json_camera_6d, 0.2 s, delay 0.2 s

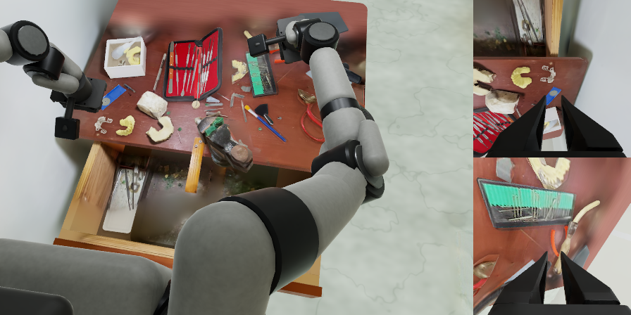R 131 -273 859, -5 1 100, -20 -98 0, 22. L -346 -121 791, -12 25 96, -98 -16 -9, 25. Camera 747, -4 -40 -92
{"right": {"position": [0.131, -0.273, 0.859], "rotation": [-0.978, 0.201, -0.047, -0.202, -0.979, 0.004], "gripper": 0.022}, "left": {"position": [-0.346, -0.121, 0.791], "rotation": [-0.132, 0.956, -0.263, -0.983, -0.160, -0.086], "gripper": 0.025}}

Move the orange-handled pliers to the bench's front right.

{"right": {"position": [0.129, -0.274, 0.868], "rotation": [-0.978, 0.203, -0.050, -0.203, -0.979, -0.001], "gripper": 0.022}, "left": {"position": [-0.348, -0.117, 0.791], "rotation": [-0.129, 0.952, -0.276, -0.984, -0.158, -0.085], "gripper": 0.026}}
